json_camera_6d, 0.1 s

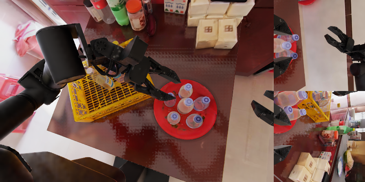R 394 26 417, -43 -60 68, 80 -61 -3, 46. L 118 -5 423, 87 39 31, -36 92 -16, 49. Camera 731, -22 -25 -94
{"right": {"position": [0.394, 0.026, 0.417], "rotation": [-0.427, -0.526, -0.735, 0.795, -0.605, -0.029], "gripper": 0.046}, "left": {"position": [0.118, -0.005, 0.423], "rotation": [0.342, -0.026, -0.939, -0.361, 0.919, -0.157], "gripper": 0.049}}

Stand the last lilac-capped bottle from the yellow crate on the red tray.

{"right": {"position": [0.394, 0.026, 0.416], "rotation": [-0.427, -0.527, -0.735, 0.795, -0.606, -0.027], "gripper": 0.046}, "left": {"position": [0.117, -0.006, 0.418], "rotation": [0.338, -0.025, -0.941, -0.363, 0.919, -0.155], "gripper": 0.049}}
